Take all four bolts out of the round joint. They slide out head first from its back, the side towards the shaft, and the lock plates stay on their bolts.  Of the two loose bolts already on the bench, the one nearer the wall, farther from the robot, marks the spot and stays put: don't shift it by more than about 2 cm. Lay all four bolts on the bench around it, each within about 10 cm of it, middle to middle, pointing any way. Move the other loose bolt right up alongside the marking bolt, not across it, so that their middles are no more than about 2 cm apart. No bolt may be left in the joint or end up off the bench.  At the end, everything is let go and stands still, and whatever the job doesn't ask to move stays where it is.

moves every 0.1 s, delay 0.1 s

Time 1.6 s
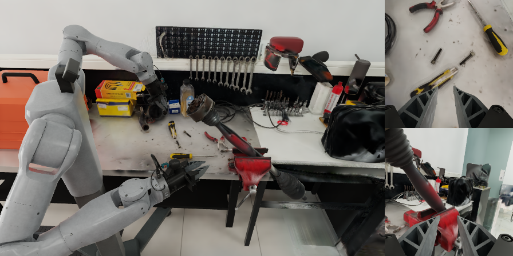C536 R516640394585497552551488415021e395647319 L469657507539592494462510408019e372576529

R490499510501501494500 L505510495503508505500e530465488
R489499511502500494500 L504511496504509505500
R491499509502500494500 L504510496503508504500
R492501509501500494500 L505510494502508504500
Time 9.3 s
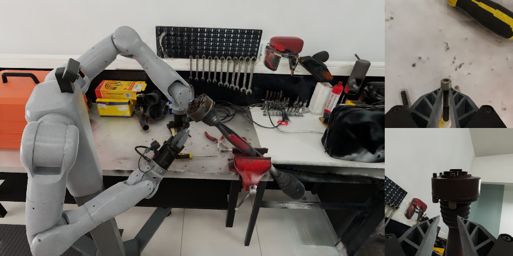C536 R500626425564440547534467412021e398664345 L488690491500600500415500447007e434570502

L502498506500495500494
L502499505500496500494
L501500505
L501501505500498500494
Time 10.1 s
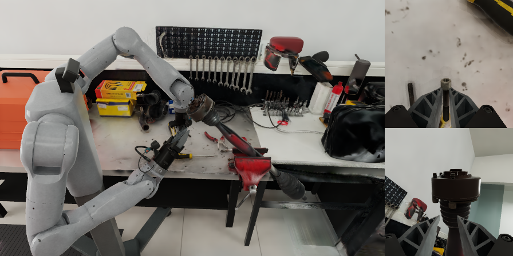C536 R500626425564440547534467412021e398664345 L489689495500600500420500440007e433572503

L500502505500497500494
L500501506
L501501506501498500494
L501501506500498500494
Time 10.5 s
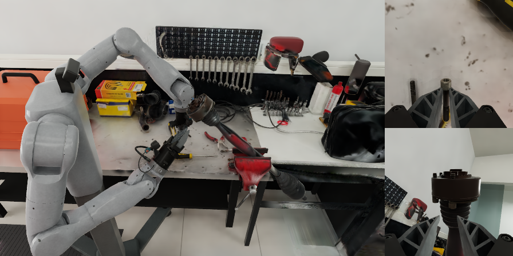C536 R500626425564440547534467412021e398664345 L490690496500600500422500437007e434572503

L501502505500498501494
L500502505500498501494
L500501503
hold
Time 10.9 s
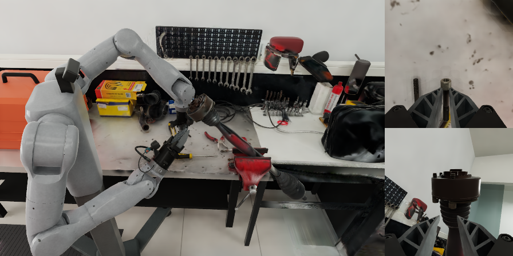C536 R500626425564440547534467412021e398664345 L491690498500600500423500436007e434573503

hold
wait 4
R504498501 L502501505
R507495502 L505502510
R508493503 L508502513
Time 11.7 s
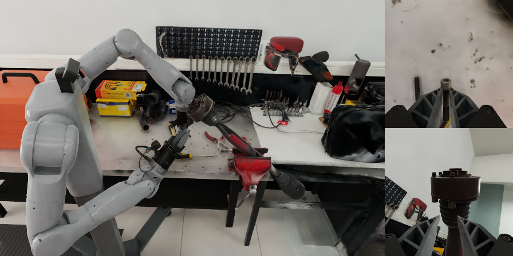C536 R501626425565440547533467412021e398665345 L491690499499600500424499435007e434574503

R508492503 L508504512
R508492504 L507507512
R507492504500499500500 L506509511
R508492505 L504511508
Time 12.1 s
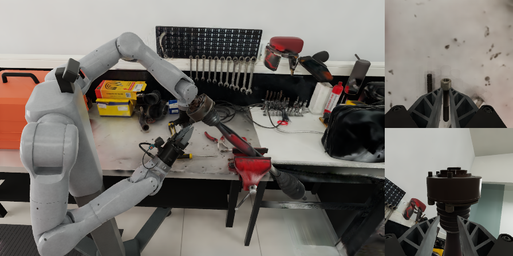C536 R504623426565440547534467412021e402666347 L494692504499600500424499435007e436577503

R508491506 L503513505
R506493505 L501511502
R504495504 L501508501
R504497504 L501507500
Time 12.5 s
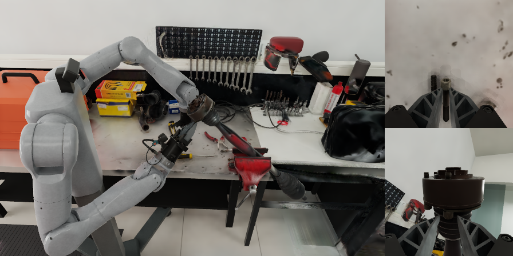C536 R507621428564440547534467412021e405667348 L495697505499600500424499435007e437581503

R503497503 L501506500e504501494
R502497502 L500505500e504499494
R501499501500499500480 L500502502501500500514
R500499501500499500480 L501500501501500499505
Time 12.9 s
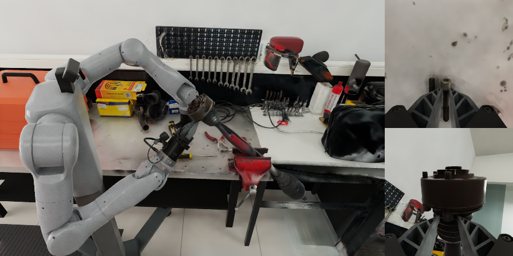C536 R508620429564440548534467412017e406667349 L495699505499600500424499435008e438581502

R499500501500500500489
R499500500500500500489
R500500500500500500489
R500500500
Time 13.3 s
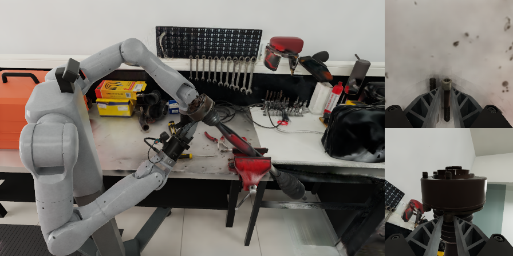C536 R508620429564440548534467412012e406667349 L495699506500600501424500435012e439581501

hold
R503503500 L501493500
R506507500 L501487500
R508509500 L500484502
R509509500 L499485504
R508507500 L499485505
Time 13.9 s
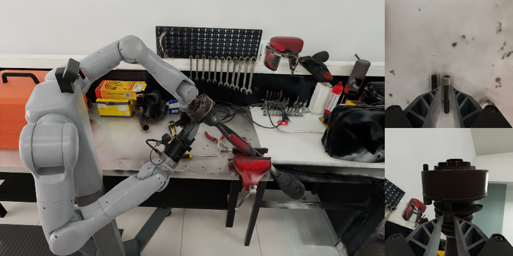C536 R510622429564440548535467412012e408667349 L495694505500600500424500435012e437578502

R507507500 L499485504
R506506500 L499486506500500500540
R506505500 L498487508500500500540
R506505500 L498487509500499500539
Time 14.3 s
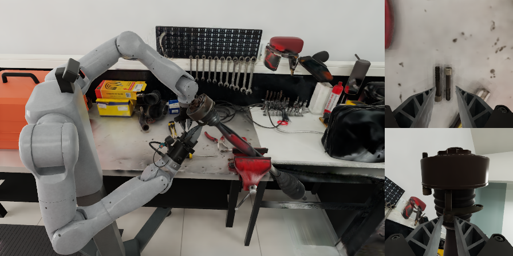C536 R512625429564440548535467412012e409667350 L494689507500600500424500435034e435574502

R505505500 L498487508500500500520
R505505500 L499486508500500500508
R505504500 L499488507
R504503500 L499489508
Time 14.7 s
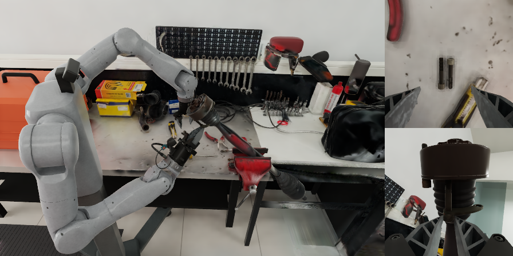C536 R514627429564440548535467412012e410668351 L493684510499600500424499435063e433571503

R504503500 L498489510
R504503500 L497488510
R503503500 L497489509e496491498
R503502500 L498490508e497492497
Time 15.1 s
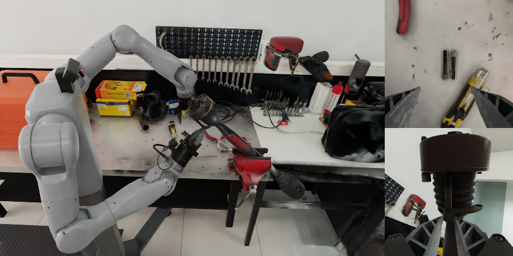C536 R515628429564440548535467412012e411668351 L492679514499600500424499435063e431569504

R503502499 L498491508
R502501499 L499492506
L499493506
L499494506
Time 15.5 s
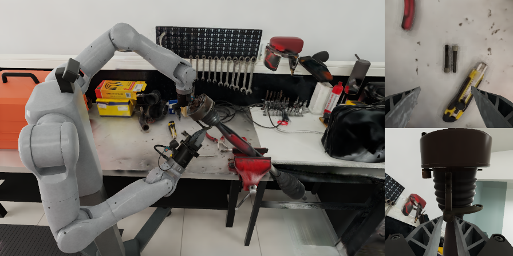C536 R516629429564440548535467412012e412668351 L492677516499600500424499435063e430567503

L499494506
L500494506
L500495506
L499496505
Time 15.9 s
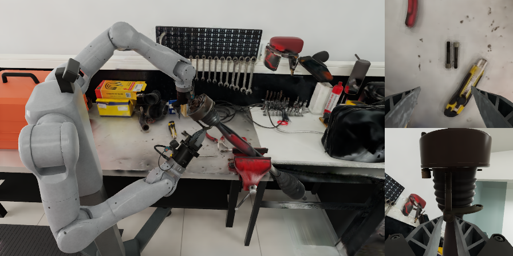C536 R516629429564440548535467412012e412668351 L491674518499600500424499435063e429566504

L499496504
L499496504
L499496504
L500496504
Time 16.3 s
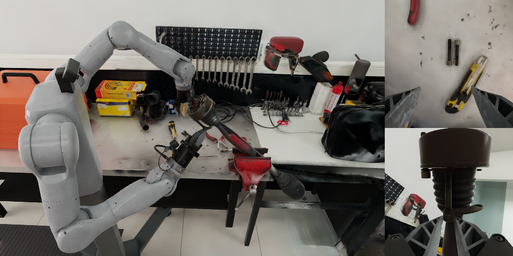C536 R516629429564440548534467412012e412668351 L491673519499600500424499435063e429565504

L500496504
L500497504
L499497504
L499497504
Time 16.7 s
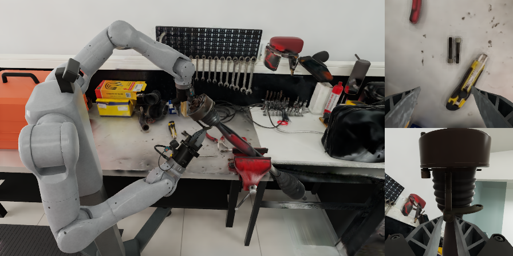C536 R516629429564440548534467412012e412668351 L490672520499600500424499435063e428565504

L499496503
L500496503
L500496503
L500498503
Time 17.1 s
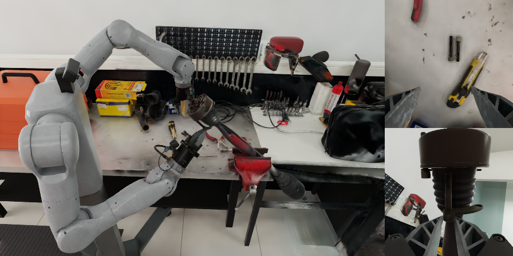C536 R516629429564440548534467412012e412668351 L490670521499600500424499435063e428564504

L500499502
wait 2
R496511500493498501490
R491522500486497502490
R488530505481496503490
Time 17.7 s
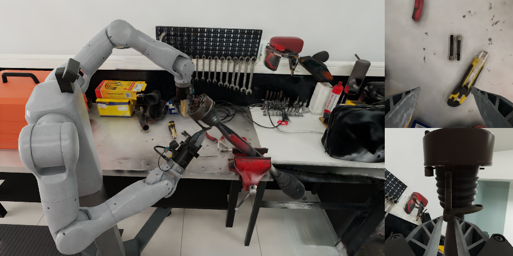C536 R516630429564442550535465413012e412667350 L490670522499600500424499435063e427564504

R487532512480496503490
R488529518480496502490
R489528521480495502490
R490525523480495502490
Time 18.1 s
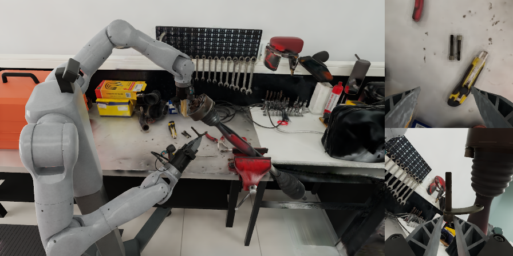C536 R511643435563463568542442430012e411664341 L490670522499600500424499435063e427564504

R491523525480496502490
R491520527481495502490
R492519528481495502490
R494517528481495502490
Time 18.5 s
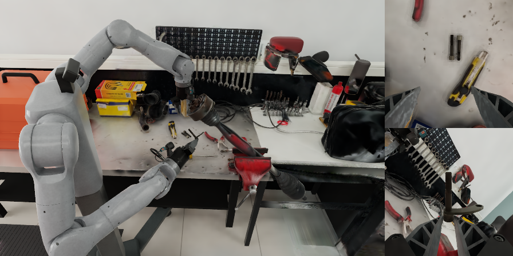C536 R508654445560487579548427452012e415663339 L490670522499600500424500435063e427564504

R493516528481495502490
R494516528481496501490
R494516529481496501490
R494515530482495502490
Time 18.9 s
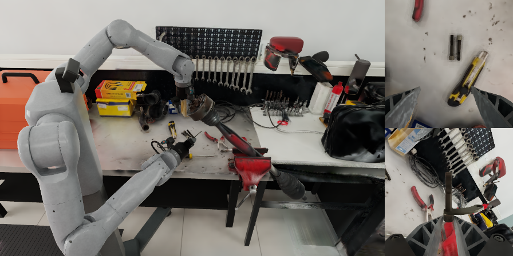C536 R506663455556513582553419477012e423663342 L490670522499600500424500435063e427564504

R495514530482495502490
R496516529481496502490
R495515530481495502490
R495515530482495502490
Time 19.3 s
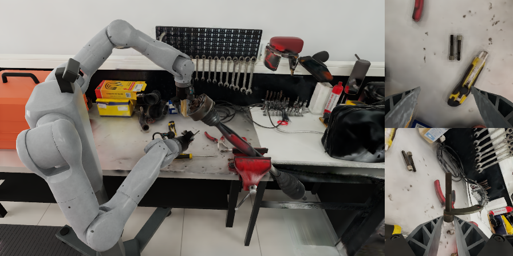C536 R505670465551535579557418500012e433663348 L490670522499600500424500435063e427564504

R497515529482496501490
R496518529482496501490
R496518529481495502490
R496519527481495502490
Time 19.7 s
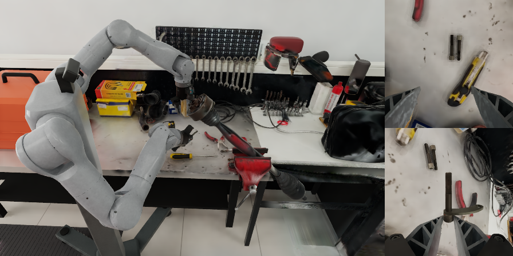C536 R503680476544560567560425528012e447659363 L490670522499600500424500435063e427564504

R497517526482496501490
R497511517489497501490
R497510514491497501490
R498515510490498501490
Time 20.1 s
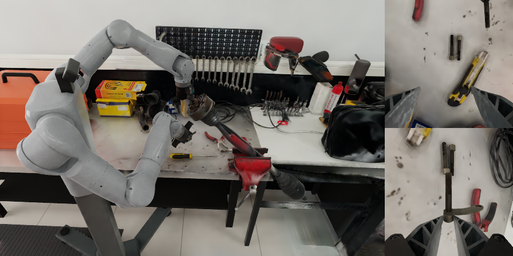C536 R502687484539574555560434546012e456653376 L490670522499600500424500435063e427564504

R497514511490498501490
R497510509492498501490
R498509506493498501490
R499508503494499501490
